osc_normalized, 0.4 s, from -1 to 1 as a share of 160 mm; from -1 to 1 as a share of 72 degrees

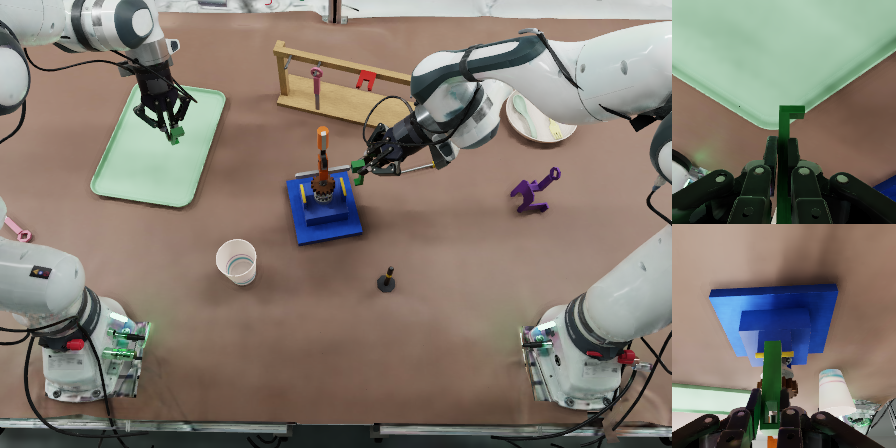R 335 -62 173, -14 70 -70, -98 -20 0, 17. L 440 394 133, -46 -8 -88, 49 -86 -17, 7. Camera -262 6 1100, 44 -1 -90, 1 -100 2

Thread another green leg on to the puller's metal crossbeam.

[0.000, 0.011, -0.006, 0.003, -0.006, 0.005, 1.00, -0.423, -0.478, 0.142, -0.143, 0.155, -0.103, 1.00]
